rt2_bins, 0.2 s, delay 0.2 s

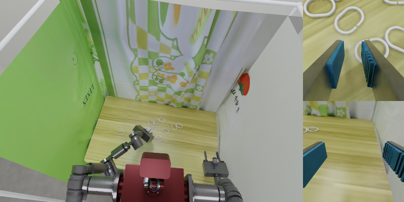R 286 -397 115, 93 -1 -37, 1 -100 5, 74. L 444 48 33, 43 -33 -84, -61 -79 0, 22. Camera -97 14 1341, 54 3 -84, 7 -100 1

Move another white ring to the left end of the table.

0 128 128 128 128 128 128 0 129 129 127 128 128 127 180
